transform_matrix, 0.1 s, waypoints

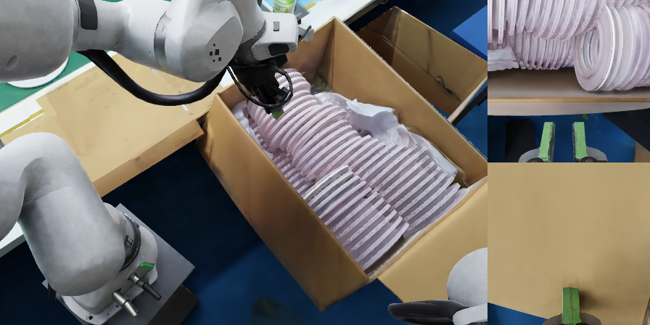R 297 -301 110, -15 2 -99, -23 -97 1, 0. L 396 203 226, 14 -31 -94, -16 -95 28, 18. Camera 35 -7 863, 33 26 -91, 62 -78 0
right matrix: 0.963 -0.225 -0.147 0.297 -0.224 -0.974 0.023 -0.301 -0.149 0.011 -0.989 0.110; gripper: 0.000
left matrix: 0.978 -0.158 0.138 0.396 -0.110 -0.946 -0.305 0.203 0.179 0.283 -0.942 0.226; gripper: 0.018

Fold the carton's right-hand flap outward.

right matrix: 0.957 -0.249 -0.150 0.304 -0.246 -0.968 0.039 -0.309 -0.155 -0.001 -0.988 0.050
left matrix: 0.980 -0.176 0.093 0.419 -0.134 -0.928 -0.348 0.157 0.147 0.329 -0.933 0.186; gripper: 0.019
